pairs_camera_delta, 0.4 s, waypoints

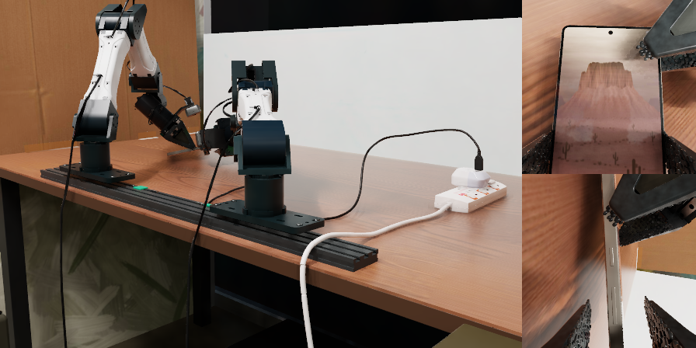R -124 -84 1634, -56 16 81, -24 -97 3, 40. L -194 -78 1658, 74 67 7, 8 1 -100, 78. Camera 286, 0 -98 -20

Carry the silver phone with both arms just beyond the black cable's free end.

R: position x=-2 y=+0 z=+1 rotation rx=+0.0 ry=-0.1 rz=+0.1 | L: position x=+0 y=+0 z=+0 rotation rx=+0.3 ry=+0.0 rz=+0.3 grip=-22
